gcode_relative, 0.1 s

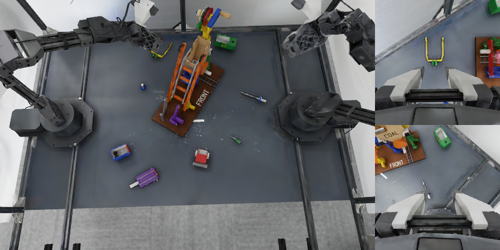R 154 -332 299, 38 33 -86, 66 -75 0, 45. L 283 136 148, 46 -26 -85, -53 -85 -3, 41. Camera -319 -13 968, 30 1 -95, -2 -100 -1

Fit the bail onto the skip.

T1 G91 G1 X0.0 Y0.0 Z0.0 A0.0 B0.0 C0.0 S46.0
T2 G91 G1 X-2.5 Y1.3 Z-9.6 A0.0 B0.3 C-0.3 S40.3
